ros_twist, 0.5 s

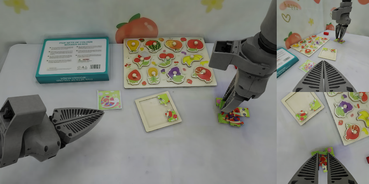R 559 -227 40, 3 -1 -100, 93 -37 3, 27. L 503 115 99, 47 -74 -48, -84 -54 0, 0. Camera 256 45 584, 54 -5 -84, -4 -100 3

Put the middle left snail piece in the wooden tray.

right_twist: {linear: {x: 0.017, y: 0.056, z: -0.003}, angular: {x: 0.05, y: 0.00, z: 0.16}}
right_gripper: {position: 0.024}
left_twist: {linear: {x: 0.000, y: 0.000, z: 0.000}, angular: {x: 0.00, y: 0.00, z: 0.00}}
left_gripper: {position: 0.000}
